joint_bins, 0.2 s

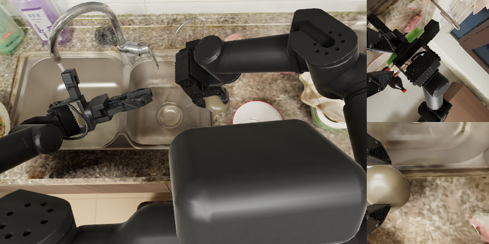R joints 92 -175 -58 -73 -172 17 -77, 414 -58 4, 0 -39 -92, -1 -92 39, 66. L joints -49 71 -94 -98 99 -12 -60, 367 152 167, 23 -97 13, -72 -8 69, 33. Camera 57 59 828, 33 -1 -94, -2 -100 0

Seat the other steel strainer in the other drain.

127 129 128 127 128 128 128 59 128 128 128 128 128 128 128 80
